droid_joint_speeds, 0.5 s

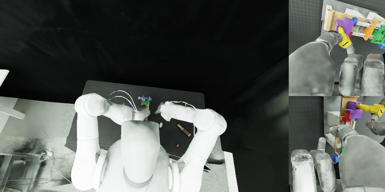R joints 128 -20 -65 101 -9 -14 -26, 430 -100 163, -26 41 -88, -74 50 45, 20, tips -41 -82 195, -38 -108 194, -21 -77 97, -3 -80 91, 17 -87 79. L joints 122 -11 -49 112 -79 -4 -39, 387 4 183, 17 19 -97, 85 -52 4, 16, tips -41 88 191, -40 111 192, -20 80 100, 0 82 92, 19 85 84. Camera 52 -12 1242, 43 2 -90, 10 -99 2

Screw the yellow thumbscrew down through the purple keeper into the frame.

[0.00, 0.00, 0.00, 0.00, 0.00, 0.00, 0.00, 0.80, 0.000, 0.000, 0.000, 0.000, 0.000, 0.000, 0.000, 0.000, 0.000, 0.000, 0.000, 0.000, 0.000, 0.000, 0.000, -0.01, 0.07, -0.06, -0.04, 0.02, -0.07, 0.00, 1.00, 0.000, 0.000, 0.000, 0.000, 0.000, 0.000, 0.000, 0.000, 0.000, 0.000, 0.000, 0.000, 0.000, 0.000, 0.000]
